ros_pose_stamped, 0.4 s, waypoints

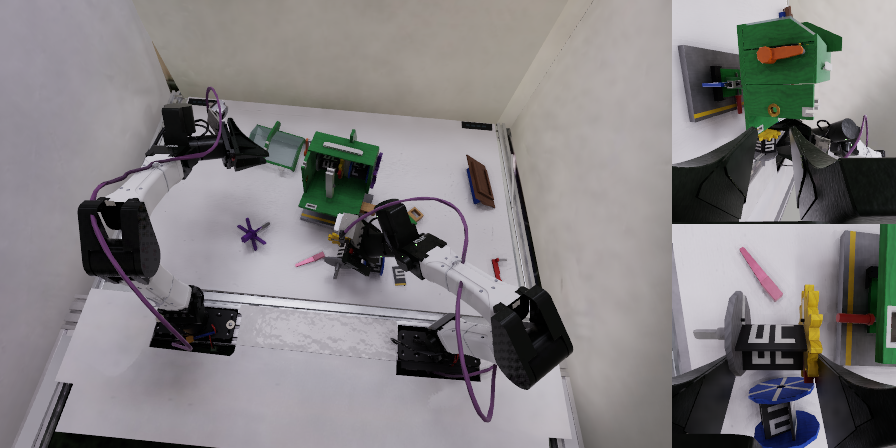R 201 -66 92, 17 76 -63, 98 -14 10, 69. L 378 177 228, 47 -83 -28, -8 -36 93, 33. Camera -161 -50 922, 47 3 -88, 10 -99 2
right_pose: {position: {x: 0.2008, y: -0.0655, z: 0.0921}, orientation: {x: -0.668, y: -0.605, z: -0.355, w: 0.248}}
right_gripper: {position: 0.0689}
left_pose: {position: {x: 0.3778, y: 0.1774, z: 0.2276}, orientation: {x: 0.794, y: 0.104, z: 0.225, w: 0.555}}
left_gripper: {position: 0.0334}

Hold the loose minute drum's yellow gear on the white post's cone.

right_pose: {position: {x: 0.1986, y: -0.0637, z: 0.0721}, orientation: {x: -0.663, y: -0.613, z: -0.350, w: 0.249}}
right_gripper: {position: 0.0279}
left_pose: {position: {x: 0.3770, y: 0.1771, z: 0.2274}, orientation: {x: 0.794, y: 0.104, z: 0.225, w: 0.556}}
left_gripper: {position: 0.0341}
